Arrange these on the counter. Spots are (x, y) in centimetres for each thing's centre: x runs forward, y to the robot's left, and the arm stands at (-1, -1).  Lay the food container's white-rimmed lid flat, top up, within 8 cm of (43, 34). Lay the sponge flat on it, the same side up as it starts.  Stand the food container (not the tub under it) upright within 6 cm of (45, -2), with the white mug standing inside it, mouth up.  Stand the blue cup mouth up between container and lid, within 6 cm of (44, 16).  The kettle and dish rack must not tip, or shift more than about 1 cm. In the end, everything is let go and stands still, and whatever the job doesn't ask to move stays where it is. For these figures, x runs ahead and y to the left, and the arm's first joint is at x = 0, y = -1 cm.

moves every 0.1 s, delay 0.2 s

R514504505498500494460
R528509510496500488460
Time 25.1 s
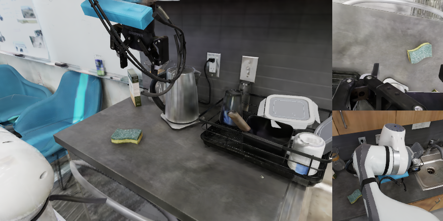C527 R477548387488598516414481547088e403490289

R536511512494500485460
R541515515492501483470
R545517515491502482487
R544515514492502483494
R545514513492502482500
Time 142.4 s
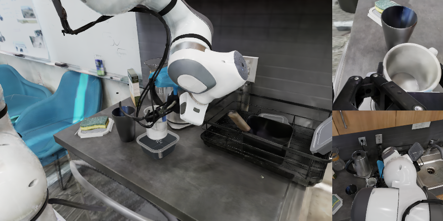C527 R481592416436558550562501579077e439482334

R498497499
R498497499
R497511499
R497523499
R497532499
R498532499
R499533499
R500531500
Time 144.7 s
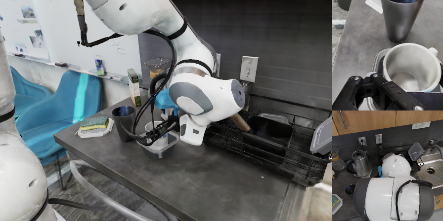C527 R481608416436558551562500578077e446486342

R499504498
R500501498
hold
R500498499
R500498500
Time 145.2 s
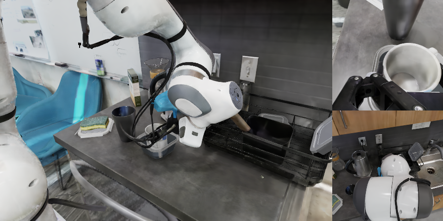C527 R480610416436559550562501578077e447486343

R500498500
R499498500
R499498500
R499498500
R500498500
R500498500
R500498500
R500498500
R500498500
R500498500
R500498500
R500498500
R500498500500500500514
R500497500500500500512
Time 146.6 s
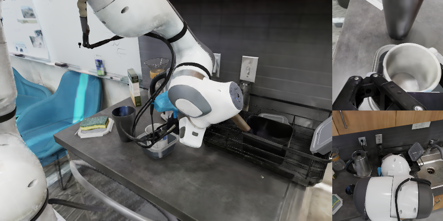C527 R480610416436558550562501578077e447486343

R500498500500500500512
R499499499500500500508
R499501498
R498503498
R506483491
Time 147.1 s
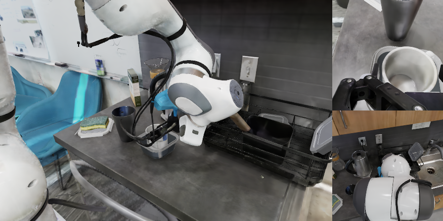C527 R481608417437558551562499578088e446485342

R515462485
R519441482
R522427480
R519421482497499498500
R515422483496498498500
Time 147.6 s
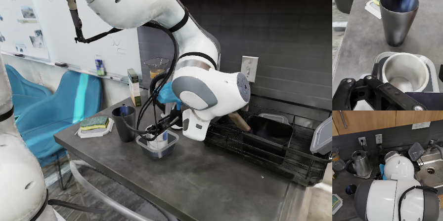C527 R484598415436556553563499577088e443484337

R510448487496498498500
R507475490495498498500
R505497492495498499500
R504508493494498500500
R504510494494498500500
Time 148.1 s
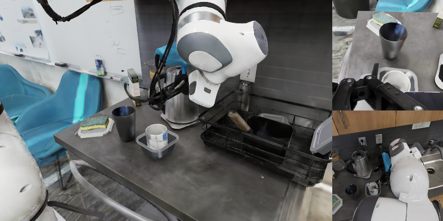C527 R487574411437556555564496577088e434481327

R504510494494498500500
R505508496496498500500
R505506498497499500500
R505504501
R504502502
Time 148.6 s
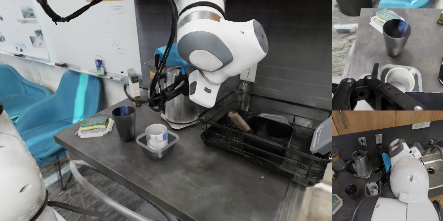C527 R487575410437558552563499578088e434481327

R502500502
hold
hold
hold
hold
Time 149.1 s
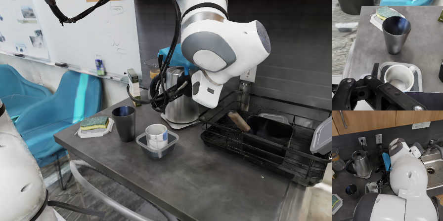C527 R489576410436559550562500578088e436481328

hold
hold
hold
hold
hold
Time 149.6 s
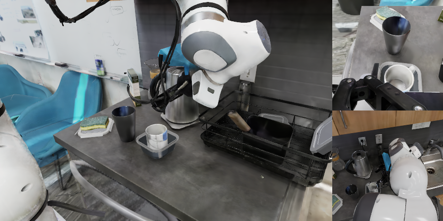C527 R489576410436558550562500578088e436481328

hold
hold
hold
hold
hold
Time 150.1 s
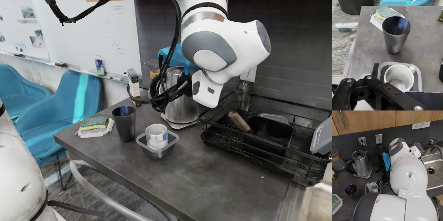C527 R489576410436558550562500578088e436481328

hold
hold
hold
hold
hold
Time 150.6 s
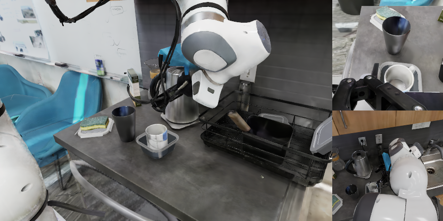C527 R489576410436558550562500578088e436481328

done
